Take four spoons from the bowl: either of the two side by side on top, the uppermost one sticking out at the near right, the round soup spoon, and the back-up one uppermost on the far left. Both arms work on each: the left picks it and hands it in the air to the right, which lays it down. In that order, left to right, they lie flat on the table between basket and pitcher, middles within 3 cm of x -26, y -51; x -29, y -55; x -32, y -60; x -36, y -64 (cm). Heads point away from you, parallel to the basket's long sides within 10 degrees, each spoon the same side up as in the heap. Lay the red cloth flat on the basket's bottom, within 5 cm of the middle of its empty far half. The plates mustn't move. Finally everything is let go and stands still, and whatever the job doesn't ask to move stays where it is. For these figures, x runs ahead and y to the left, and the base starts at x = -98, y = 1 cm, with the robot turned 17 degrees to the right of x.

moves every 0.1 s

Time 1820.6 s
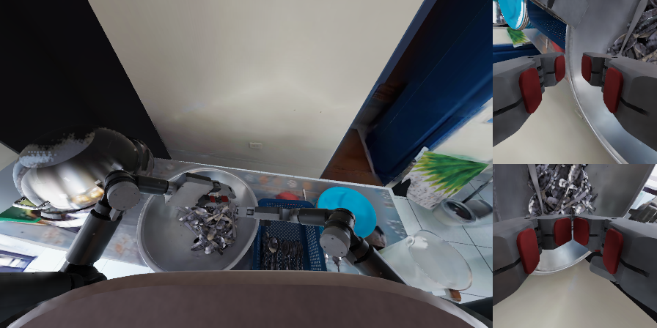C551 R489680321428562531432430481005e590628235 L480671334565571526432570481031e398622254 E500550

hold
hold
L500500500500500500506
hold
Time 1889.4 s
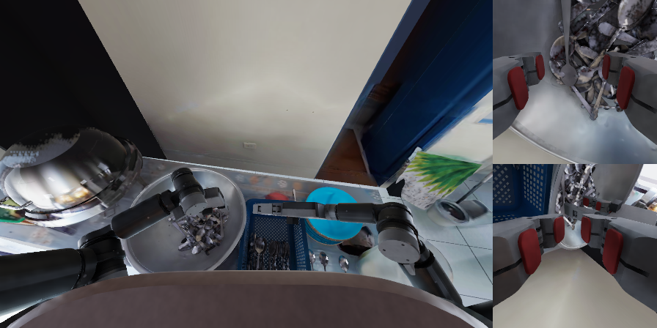C550 R508657321427562530432429480028e606621241 L458698335508598515401510488095e410606275 E500550

L498498500
R500500500500500500506
hold
hold
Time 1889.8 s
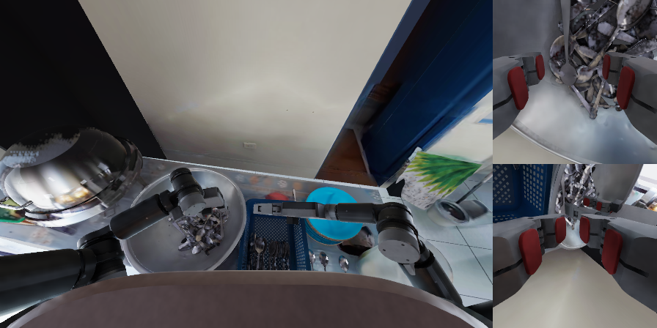C550 R508657321427562530432429480028e606621241 L458698335508598515401510488095e409606275 E500550

hold
hold
hold
hold
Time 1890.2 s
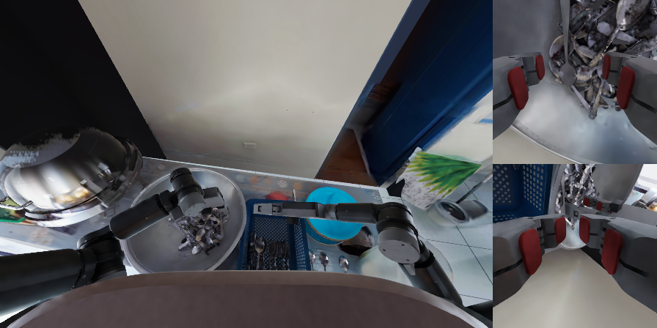C550 R508657321427562530432429480029e606621241 L457698335508598515401510488095e409606275 E500550

R500500500500500500506
hold
hold
R500500500500500500506
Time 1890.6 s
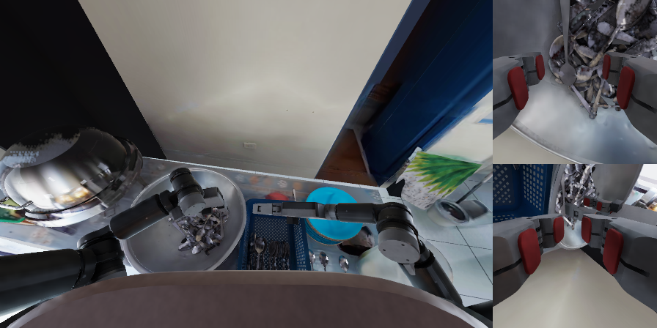C550 R508657321427562530432429480033e606621241 L457698335508598515401510488095e409606275 E500550

hold
hold
hold
hold
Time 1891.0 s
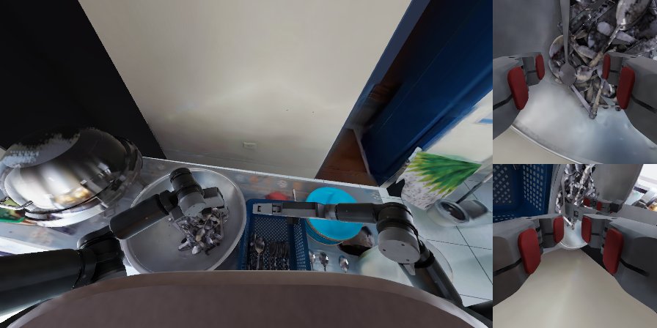C550 R508657321427562530432429480033e606621241 L457698335508598515401510488095e409606275 E500550

hold
hold
hold
hold
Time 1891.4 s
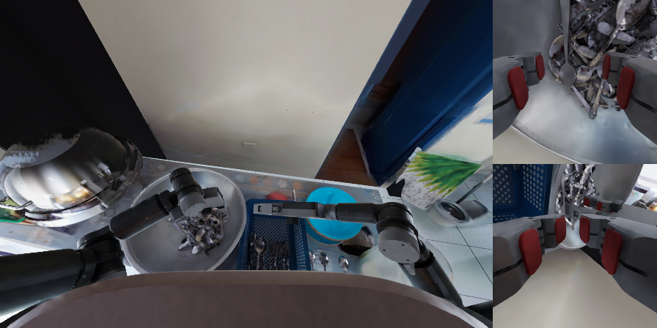C550 R508657321427562530432429480028e606621241 L457698335508598515401510488095e409606275 E500550

hold
hold
hold
hold
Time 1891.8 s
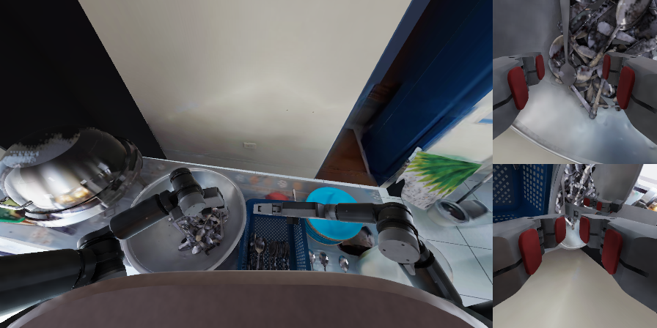C550 R508657321427562530432429480030e606621241 L457698335508598515401510488095e409606275 E500550

hold
hold
hold
R500500500500500500506
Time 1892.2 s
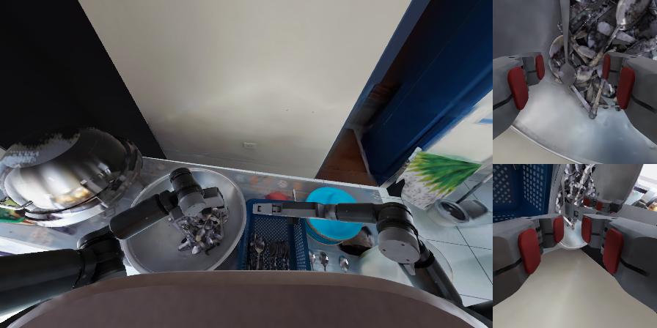C550 R508657321427562530432429480032e606621241 L457698335508598515401510488095e409606275 E500550

hold
hold
R500500500501500500506
hold
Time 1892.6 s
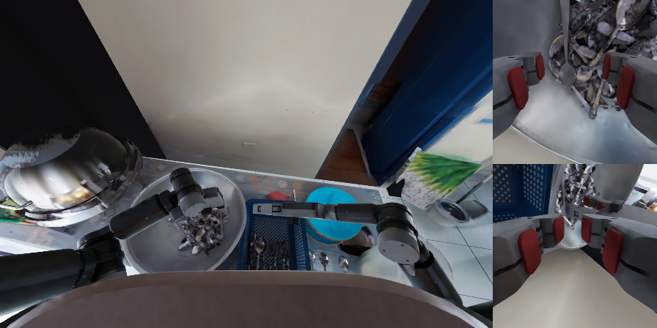C550 R508657321427562530432430480029e606621241 L457698335508598515401510488095e409606275 E500550

hold
hold
hold
hold
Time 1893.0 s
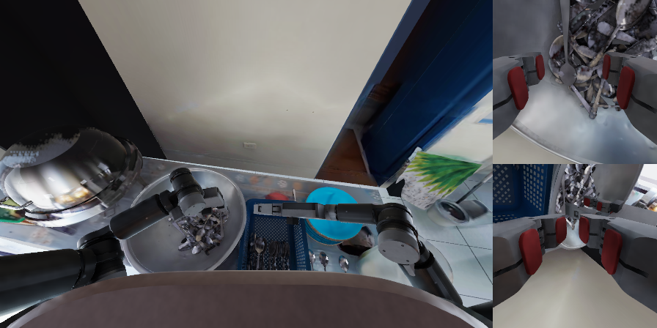C550 R508657321427562530432430480025e606621241 L457698335508598515401510488095e409606275 E500550

hold
hold
hold
hold
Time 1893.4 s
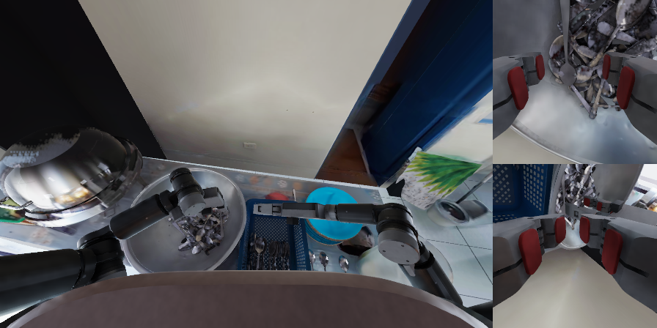C550 R508657321427562530432430480027e606621241 L457698335508598515401510488095e409606275 E500550

R500500500500500500505
hold
hold
R500500500500500500505
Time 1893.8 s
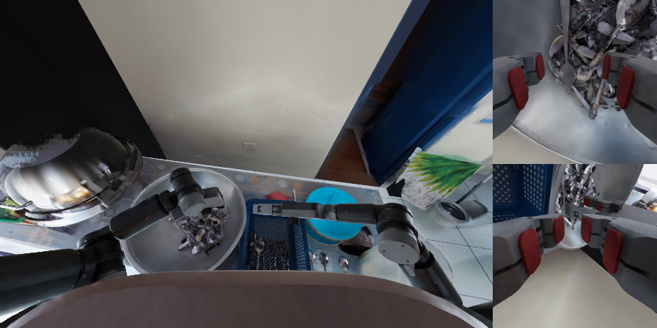C550 R508657321427562530432430480032e606621241 L457698335508598515401510488095e409606275 E500550

hold
hold
hold
R500500500500500500505
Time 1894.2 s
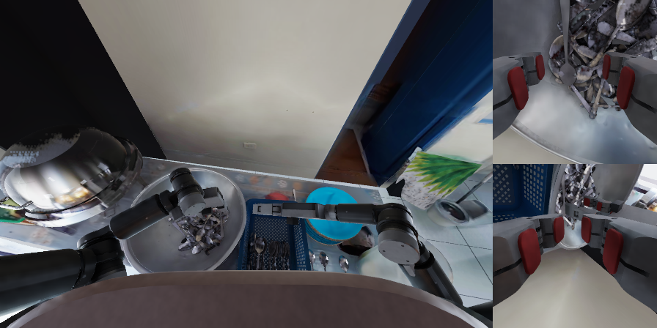C550 R508657321427562530432430480031e606621241 L457698335508598515401510488095e409606275 E500550

hold
hold
R500500500500500500507
hold
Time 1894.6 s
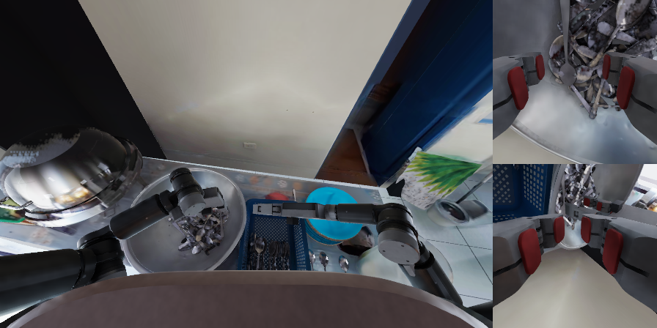C550 R508657321427562530432430480028e606621241 L457698335508598515401510488095e409606275 E500550

hold
R500500501500500500506
R500501500
R501501500
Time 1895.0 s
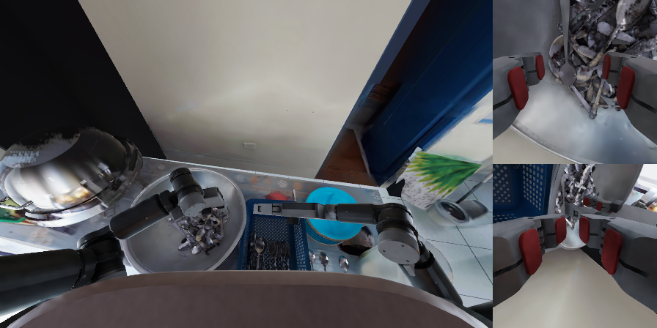C550 R508657321427561530432429480029e606621241 L457698335508598515401510488095e409606275 E500550

hold
hold
hold
hold
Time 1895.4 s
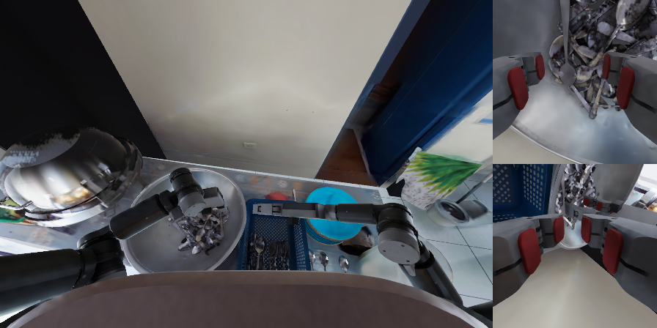C550 R508657321427561530432429480032e606621241 L457698335508598515401510488095e409606275 E500550

hold
hold
hold
hold
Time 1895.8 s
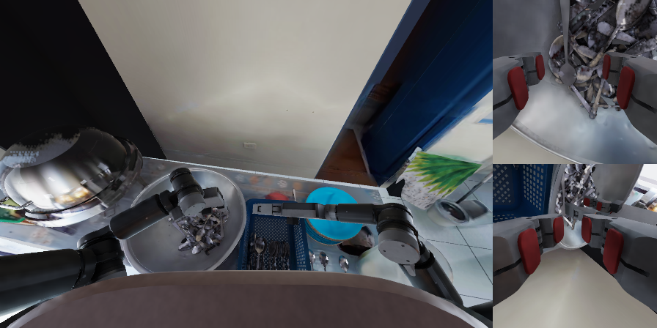C550 R508657321427561530432429480031e606621241 L457698335508598515401510488095e409606275 E500550

hold
hold
hold
hold
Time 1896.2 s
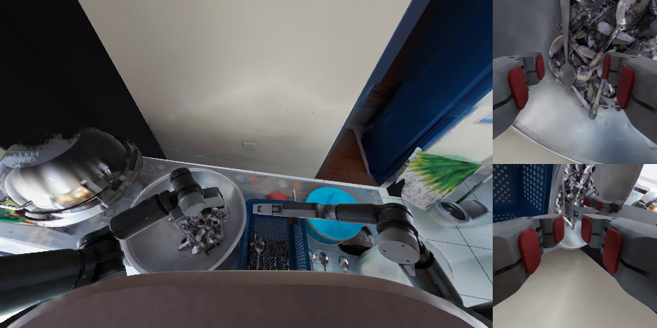C550 R508657321427561530432429480028e606621241 L457698335508598515401510488095e410606275 E500550

hold
L503503500499499500460
L505507500498499501460
L506507500498500501472
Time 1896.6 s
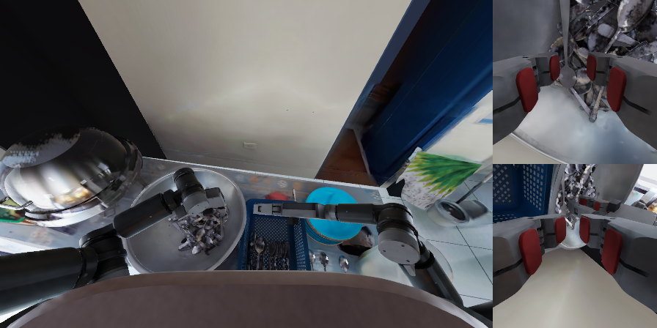C550 R508657321427561530432429480028e606621241 L458700334507599514401508487031e411605276 E500550

L506505501498500501477
L505506501498500501507
L504505501
L504504500499499501500
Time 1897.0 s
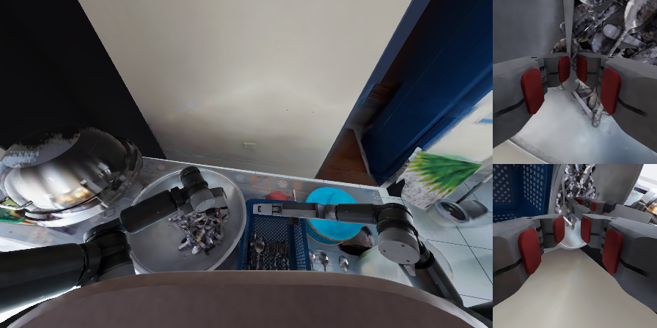C550 R508657321427561530432429480032e606621241 L460703334505599511401507487021e415602278 E500550

L504504500499499501505
L504503501
L503504500499500500500
L502503500
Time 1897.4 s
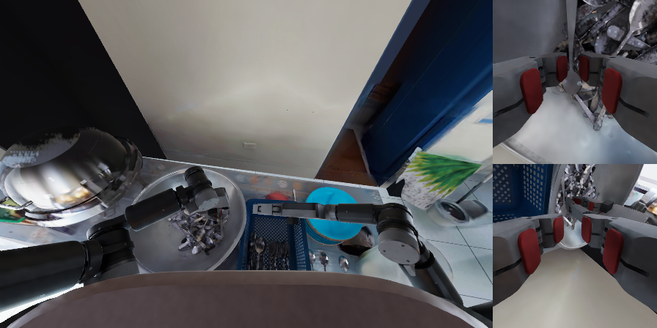C550 R508657321427561530432429480031e606621241 L461704335505599510401506486024e417600279 E500550

L501502500
L501503500
R500500500500501500506 L502503500499500501500e504495503
L502503500e505494504
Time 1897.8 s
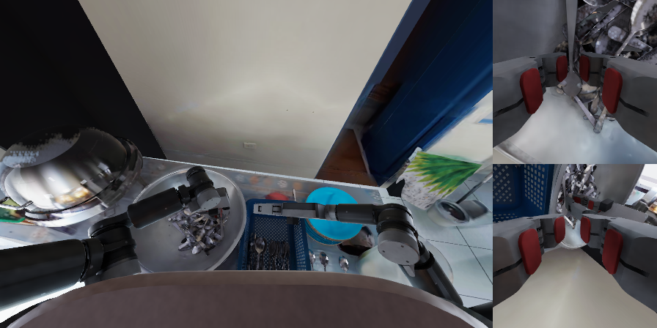C550 R509658322428562531432430480027e606622241 L461705335504600509401505486024e418599279 E500550

L502502501
R500500500500500500506 L500502500
L501502500
hold
